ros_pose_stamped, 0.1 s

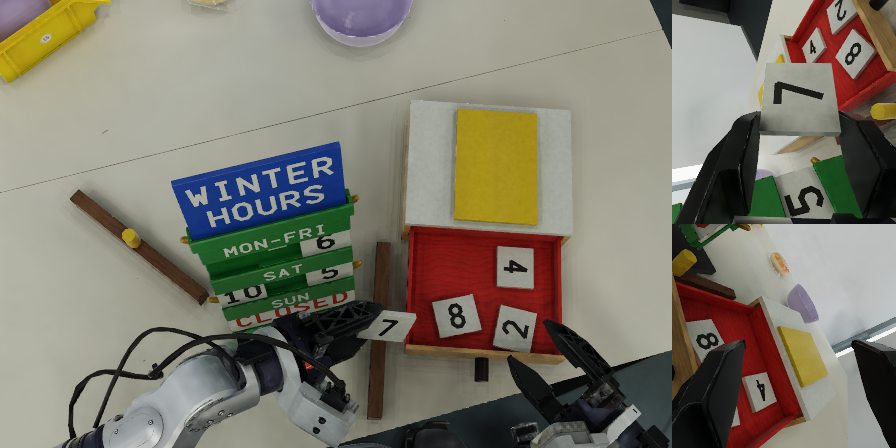R 159 -213 141, 90 42 -10, 31 -49 82, 61. L 219 -56 167, 19 -89 -41, -29 35 -89, 41. Camera 77 9 939, 30 -8 -95, -24 -97 0
right_pose: {position: {x: 0.1588, y: -0.2132, z: 0.1413}, orientation: {x: 0.568, y: 0.475, z: 0.648, w: 0.177}}
right_gripper: {position: 0.0606}
left_pose: {position: {x: 0.2187, y: -0.0563, z: 0.1669}, orientation: {x: 0.176, y: -0.822, z: 0.541, w: 0.002}}
left_gripper: {position: 0.0413}

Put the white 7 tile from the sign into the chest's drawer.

right_pose: {position: {x: 0.1589, y: -0.2132, z: 0.1411}, orientation: {x: 0.567, y: 0.476, z: 0.648, w: 0.177}}
right_gripper: {position: 0.0618}
left_pose: {position: {x: 0.2206, y: -0.0865, z: 0.1588}, orientation: {x: 0.179, y: -0.834, z: 0.521, w: 0.011}}
left_gripper: {position: 0.0000}
